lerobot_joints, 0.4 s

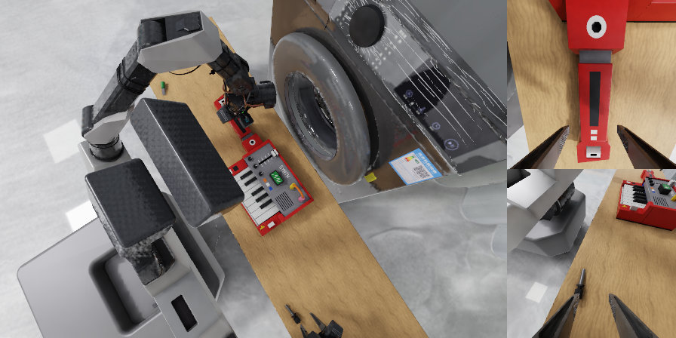R joints -41 110 -38 24 34 -155, 169 -401 411, -4 46 -89, 96 25 8, 32. L joints -24 117 -77 34 22 67, 340 241 408, 0 26 -97, -100 0 0, 54. Camera 186 -105 1167, 13 19 -97, 83 -56 0
{"right_j1.pos": -40.8, "right_j2.pos": 109.6, "right_j3.pos": -37.7, "right_j4.pos": 23.6, "right_j5.pos": 33.7, "right_j6.pos": -154.9, "right_grip.pos": 36, "left_j1.pos": -23.9, "left_j2.pos": 117.4, "left_j3.pos": -77.0, "left_j4.pos": 33.9, "left_j5.pos": 21.7, "left_j6.pos": 67.1, "left_grip.pos": 61}

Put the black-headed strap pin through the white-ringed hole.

{"right_j1.pos": -46.9, "right_j2.pos": 116.8, "right_j3.pos": -42.2, "right_j4.pos": 28.7, "right_j5.pos": 34.6, "right_j6.pos": -157.8, "right_grip.pos": 34, "left_j1.pos": -23.9, "left_j2.pos": 117.4, "left_j3.pos": -77.0, "left_j4.pos": 33.9, "left_j5.pos": 21.7, "left_j6.pos": 67.1, "left_grip.pos": 62}
